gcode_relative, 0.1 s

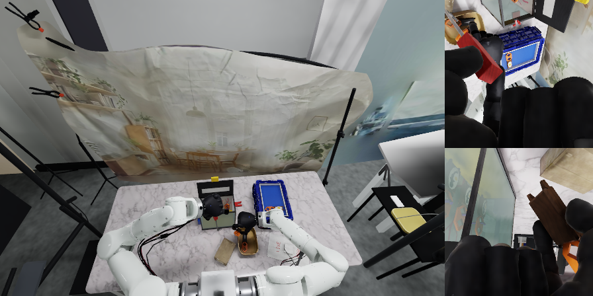R 352 -128 168, -39 39 -83, -59 -80 -10, 24, tips -14 -138 197, -4 -166 189, -30 -137 94, -13 -136 82, 2 -128 80. L 327 -3 455, 6 4 -100, 52 -85 0, 15, tips -26 154 183, -18 166 177, -29 139 86, -18 136 76, 1 131 70. Camera -122 -17 1337, 70 -4 -71, -8 -100 -2

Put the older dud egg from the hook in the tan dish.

T1 G91 G1 X1.3 Y-7.4 Z-6.9 A-3.5 B-4.1 C3.7 S0.0
T2 G91 G1 X0.0 Y0.0 Z0.0 A0.0 B0.0 C0.0 S0.0
